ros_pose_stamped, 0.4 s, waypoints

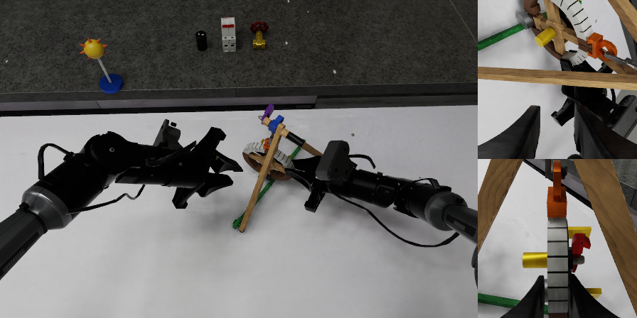R 394 -148 107, 48 80 -34, 86 -51 2, 14. L 345 -18 196, 21 -73 -65, 49 -50 71, 26. Camera 91 -23 710, 48 -2 -88, -5 -100 0
right_pose: {position: {x: 0.3944, y: -0.1479, z: 0.1066}, orientation: {x: -0.709, y: -0.412, z: -0.502, w: 0.276}}
right_gripper: {position: 0.0139}
left_pose: {position: {x: 0.3447, y: -0.0180, z: 0.1961}, orientation: {x: 0.865, y: 0.280, z: -0.012, w: 0.416}}
left_gripper: {position: 0.0258}

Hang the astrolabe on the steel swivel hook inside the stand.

right_pose: {position: {x: 0.3953, y: -0.1488, z: 0.1061}, orientation: {x: -0.705, y: -0.418, z: -0.496, w: 0.288}}
right_gripper: {position: 0.0000}
left_pose: {position: {x: 0.3445, y: -0.0182, z: 0.1958}, orientation: {x: 0.867, y: 0.278, z: -0.011, w: 0.414}}
left_gripper: {position: 0.0254}
